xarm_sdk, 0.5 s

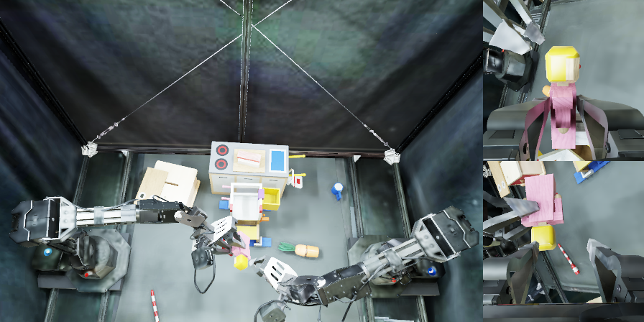R -57 -51 264, 30 60 -74, -41 -62 -67, 56. L 3 4 239, -31 -70 -64, -27 71 -65, 26. Camera -214 14 1245, 44 -1 -90, 2 -100 2
right.set_servo_cartesian([-56.9, -51.1, 263.6, -137.9, 3.5, -30.3])
right.set_gripper_position(731)
left.set_servo_cartesian([3.3, 4.1, 239.0, -134.7, -24.3, 178.0])
left.set_gripper_position(339)

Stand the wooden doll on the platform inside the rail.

right.set_servo_cartesian([-69.0, -31.7, 250.8, -135.6, 0.4, -25.9])
right.set_gripper_position(738)
left.set_servo_cartesian([-13.4, 4.4, 207.8, -138.8, -21.1, 177.5])
left.set_gripper_position(0)
